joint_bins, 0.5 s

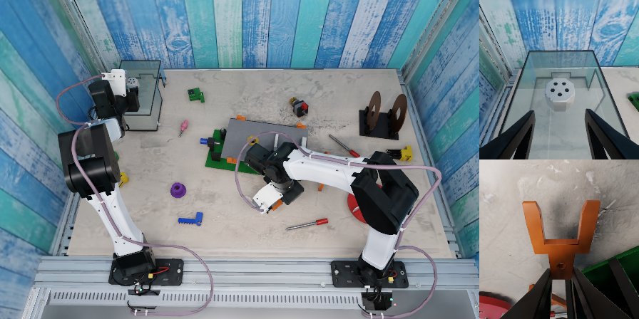R joints 51 104 69 -57 15 -78, 229 -88 45, 17 -18 -97, 77 64 2, 19. L joints 16 115 69 23 15 7, 551 421 130, 93 0 -38, 0 -100 0, 49. Camera -177 29 949, 49 2 -87, 2 -100 -2

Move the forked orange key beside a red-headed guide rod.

117 113 104 139 128 119 0 128 128 128 128 128 128 139
